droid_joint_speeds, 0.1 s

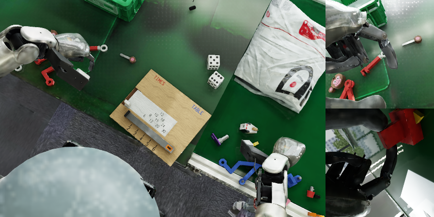R joints -39 -17 41 -40 71 14 17, 475 -369 -29, 0 -43 -90, 100 0 0, 21, tips 91 102 103, 39 136 132, 15 103 70, -4 109 76, -20 104 68. L joints -36 50 -36 -93 -23 -46 -6, 376 314 165, -26 -16 -95, -89 43 17, 37, tips 96 -103 97, 41 -149 134, 15 -102 70, -3 -112 70, -17 -107 70. Camera 141 -94 1157, 24 13 -96, 47 -88 0

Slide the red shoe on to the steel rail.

[-0.01, 0.01, 0.00, 0.02, 0.01, -0.03, 0.01, 1.00, 0.000, 0.000, 0.000, 0.000, 0.000, 0.000, 0.000, 0.000, 0.000, 0.000, 0.000, 0.000, 0.000, 0.000, 0.000, 0.00, 0.00, 0.00, 0.00, 0.00, 0.00, 0.00, 0.52, 0.000, 0.000, 0.000, 0.000, 0.000, 0.000, 0.000, 0.000, 0.000, 0.000, 0.000, 0.000, 0.000, 0.000, 0.000]
